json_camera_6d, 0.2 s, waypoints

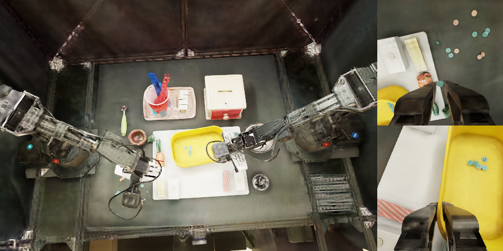R 110 129 941, -53 45 72, -32 -89 32, 5. L -151 169 871, -2 36 93, -99 -15 4, 9. Camera 976, -1 -36 -93
{"right": {"position": [0.110, 0.129, 0.941], "rotation": [-0.787, 0.060, -0.615, -0.319, -0.891, 0.322], "gripper": 0.005}, "left": {"position": [-0.151, 0.169, 0.871], "rotation": [-0.155, 0.922, -0.355, -0.988, -0.152, 0.035], "gripper": 0.009}}

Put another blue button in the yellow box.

{"right": {"position": [0.110, 0.129, 0.941], "rotation": [-0.786, 0.062, -0.615, -0.321, -0.891, 0.321], "gripper": 0.000}, "left": {"position": [-0.119, 0.144, 0.877], "rotation": [-0.221, 0.911, -0.348, -0.975, -0.211, 0.067], "gripper": 0.000}}
